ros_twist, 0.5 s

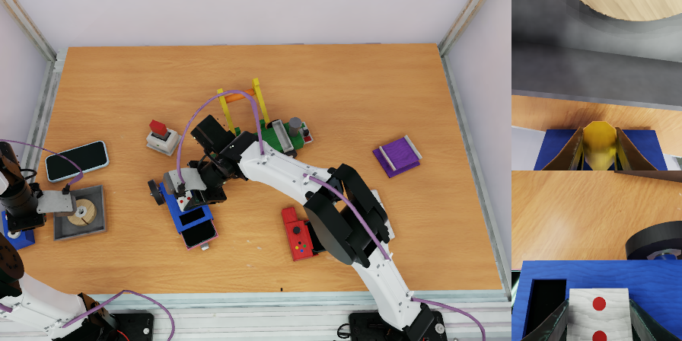R 277 152 56, -30 67 -67, 91 41 1, 36. L 239 506 26, -10 23 -97, -94 -34 2, 20. Camera 0 -3 863, 40 -1 -92, -1 -100 1

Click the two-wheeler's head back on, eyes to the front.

right_twist: {linear: {x: -0.004, y: 0.002, z: -0.002}, angular: {x: 0.01, y: 0.04, z: 0.01}}
right_gripper: {position: 0.032}
left_twist: {linear: {x: -0.029, y: -0.090, z: 0.091}, angular: {x: 0.02, y: -0.02, z: -0.30}}
left_gripper: {position: 0.006}
